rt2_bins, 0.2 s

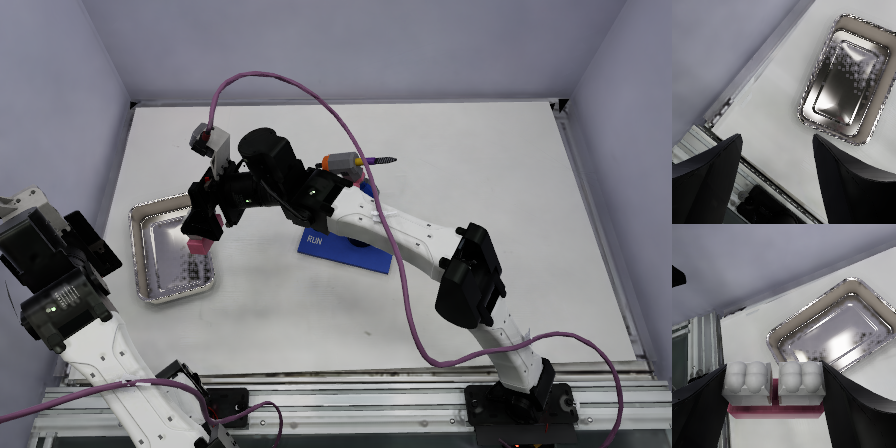R 276 278 260, 11 95 -29, 92 -21 -32, 70. L 168 443 275, 60 49 -63, 64 -77 1, 59. Camera -155 47 969, 50 -1 -87, -1 -100 1

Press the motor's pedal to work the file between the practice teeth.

0 127 138 116 129 121 129 169 128 128 128 128 128 128 78
